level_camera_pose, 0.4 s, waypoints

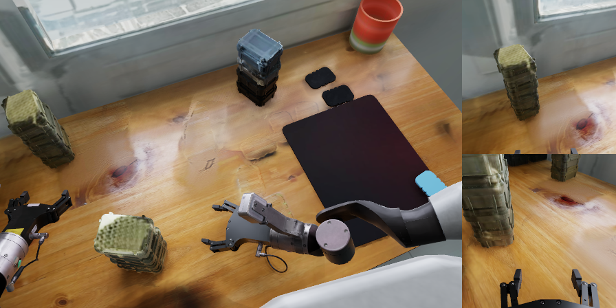R -35 766 235, -89 39 25, 27 0 96, 69. L -361 675 261, -5 57 82, 100 1 5, 71. Camera 799, 0 88 47, 100 0 0
R491691309411539525527500596069 L410669315495557582600501505071

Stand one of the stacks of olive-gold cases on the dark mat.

R479693291408537514516500599071
